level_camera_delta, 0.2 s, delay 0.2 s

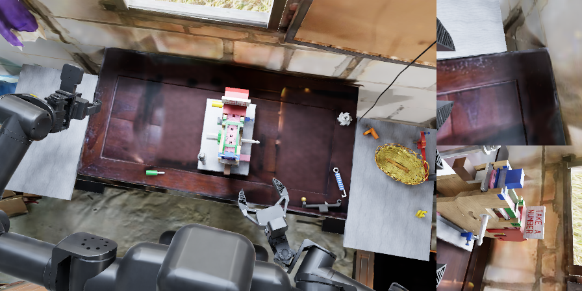R 113 1213 129, -31 23 92, 95 1 32, 94. L -408 1216 383, 9 90 43, 94 6 -32, 56. Camera 1376, 0 98 19, 100 0 0

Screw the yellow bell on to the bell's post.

R500500500500500500499 L383531501503460497499
